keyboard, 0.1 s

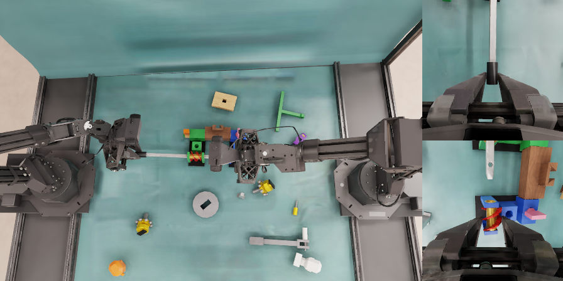R 72 977 236, -21 96 20, 4 -20 98, 30. L -236 979 247, 50 85 -15, -3 -16 -99, 17. Camera 1039, -1 96 28, 100 1 0

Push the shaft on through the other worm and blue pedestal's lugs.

R> f3 x21 L> x5
